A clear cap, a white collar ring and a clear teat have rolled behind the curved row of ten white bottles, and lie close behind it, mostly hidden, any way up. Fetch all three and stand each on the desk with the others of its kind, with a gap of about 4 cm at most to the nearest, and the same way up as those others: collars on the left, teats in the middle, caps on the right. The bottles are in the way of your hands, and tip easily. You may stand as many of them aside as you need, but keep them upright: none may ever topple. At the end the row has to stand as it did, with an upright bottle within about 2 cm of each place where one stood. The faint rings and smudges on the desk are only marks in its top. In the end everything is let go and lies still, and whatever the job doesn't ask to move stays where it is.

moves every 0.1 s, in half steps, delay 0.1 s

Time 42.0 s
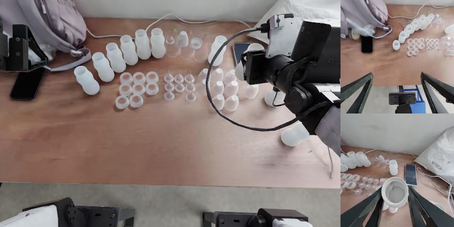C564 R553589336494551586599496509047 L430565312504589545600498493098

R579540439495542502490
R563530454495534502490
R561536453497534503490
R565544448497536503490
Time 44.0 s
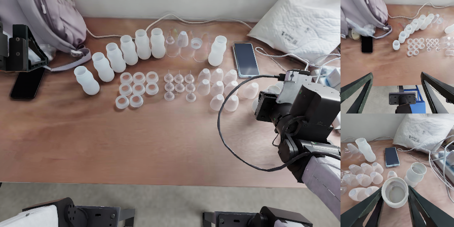C564 R569610322516552584598498482047 L430565312504589545600498493098

R505520491497506501490
R505520491495506502490
R507520492495506502490
R506514494497504501490
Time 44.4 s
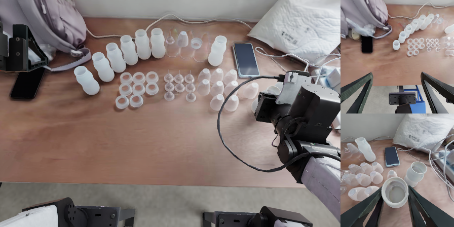C564 R569611322516552584598498482047 L430565312504589545600498493098

R504510495
R503504497
hold
hold
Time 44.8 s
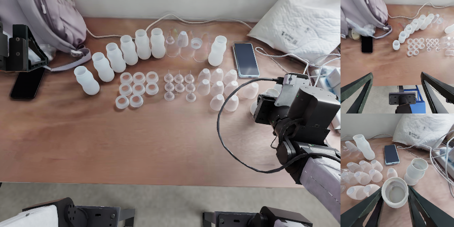C564 R569613321517553583598499481047 L430565312504589545600498493098

hold
hold
R501518496496500501490
R500536494492500499490
R499534496494500500490
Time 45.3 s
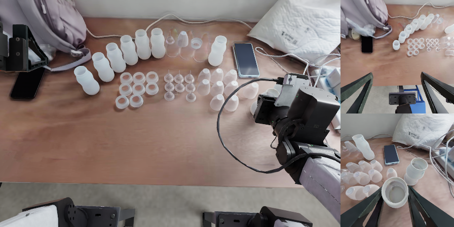C564 R569615321517554583598498481047 L430565312504589545600498493098

R501520498
R499506502501500498490
R500504500
R498500499501500498514
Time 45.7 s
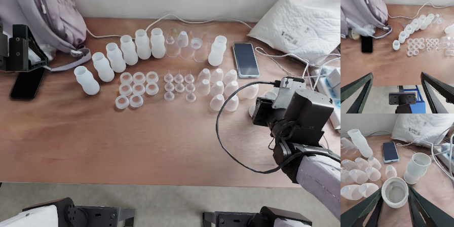C564 R570617321517554583598498481047 L430565312504589545600498493098

R498498499503500499507
R498498499502500501505
hold
R499452508509498499500
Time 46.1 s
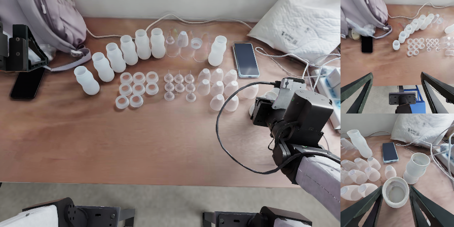C564 R570617321518553583598498480054 L430565312504589545600498493098

R500408519516498497500
R495374526518498496500
R493352533518500496500
R478378539507504498500
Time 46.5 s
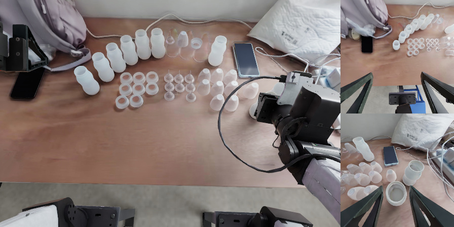C564 R570606322519552583598498479054 L430565312504589545600498493098

R463402546499506502500
R450430557495508502500
R447452562495510502500
R443462560495512502500
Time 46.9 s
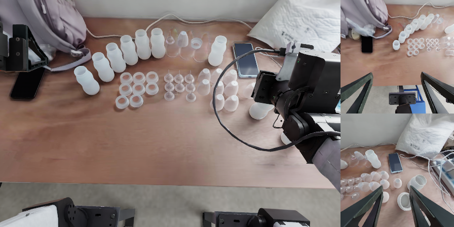C564 R561597330518557580598497480054 L430565312504589545600498493098

R443464560494512504500
R442460562498510506500
R440460564501508504500
R453466549501506504500
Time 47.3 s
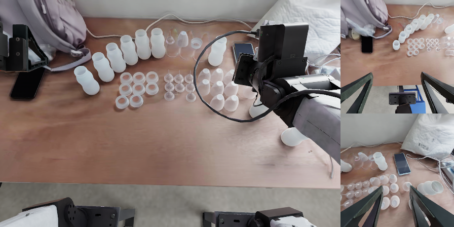C564 R551595339519562576597497477054 L430565312504589545600498493098

R452468551501506504500
R447470555499506504500
R433468565498504506500
R449472550
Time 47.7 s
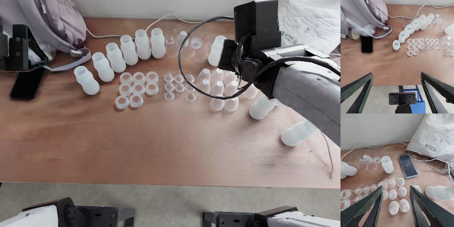C564 R543595347520566573597498476054 L430565312504589545600498493098

R452474553499504504500
R448478558496504505500
R434480572496502505500
R450482552
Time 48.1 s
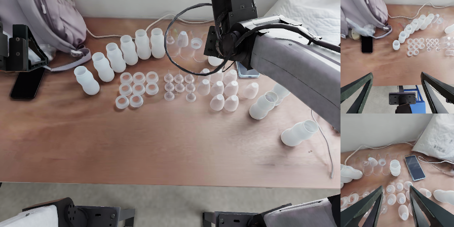C564 R535594356520570569597498475054 L430565312504589545600498493098

R452486553498502506500
R452490557494500506500
R441496572493500508500
R449500554495498507500
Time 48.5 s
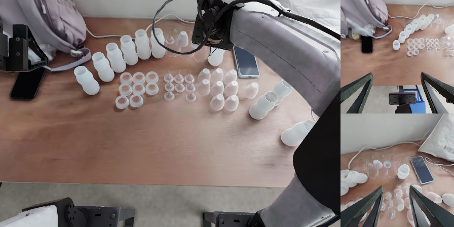C564 R529595365520573565596498473054 L430565312504589545600498493098

R463508557495500509500
R478512564493500508500
R482518581493502508500
R488518557494502506500
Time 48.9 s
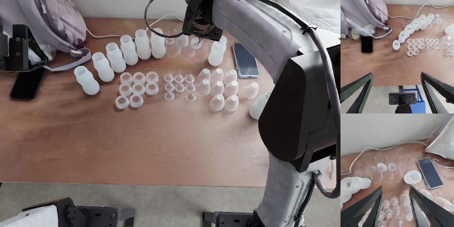C564 R525599374519576562596499473054 L430565312504589545600498493098

R495528556495502507500
R495530556495502507500
R493536561495500507500
R495534545494500504500
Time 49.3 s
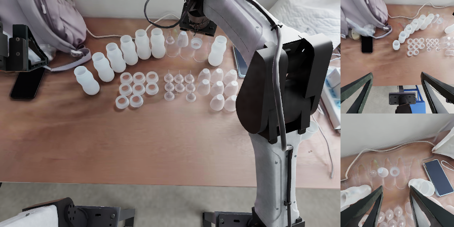C564 R524606384519579558596499471054 L430565312504589545600498493098

R496534530
R494526523
R497520522501498503500
R497520520
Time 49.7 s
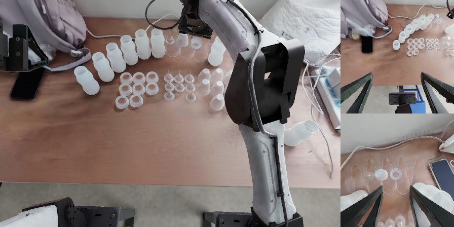C564 R524612387519581556596498471054 L430565312504589545600498493098

R498520518
R498516516
R498512516
R499514515502498501500
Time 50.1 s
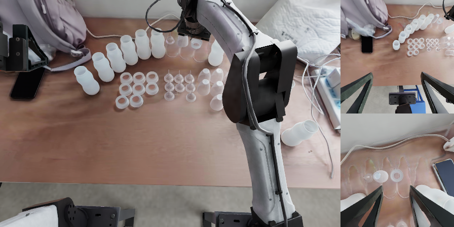C564 R523616389519581556596498471054 L430565312504589545600498493098

R501516515
R502514513
R501514509
R502512507
